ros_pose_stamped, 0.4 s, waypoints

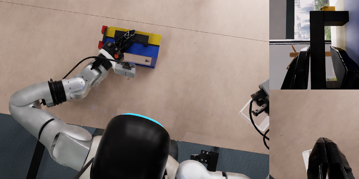R 285 -286 108, 35 45 -82, 77 -63 -2, 0. L 339 104 157, 89 -45 -4, -4 1 -100, 28. Camera 56 7 920, 17 6 -98, 30 -95 0
right_pose: {position: {x: 0.2845, y: -0.2862, z: 0.1078}, orientation: {x: -0.864, y: -0.406, z: -0.265, w: 0.134}}
right_gripper: {position: 0.0000}
left_pose: {position: {x: 0.3387, y: 0.1040, z: 0.1567}, orientation: {x: -0.382, y: 0.610, z: -0.592, w: 0.362}}
left_gripper: {position: 0.0284}

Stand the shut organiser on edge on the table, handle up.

right_pose: {position: {x: 0.2846, y: -0.2860, z: 0.1078}, orientation: {x: -0.864, y: -0.406, z: -0.265, w: 0.134}}
left_pose: {position: {x: 0.3380, y: 0.1011, z: 0.1607}, orientation: {x: -0.377, y: 0.609, z: -0.599, w: 0.358}}
left_gripper: {position: 0.0314}
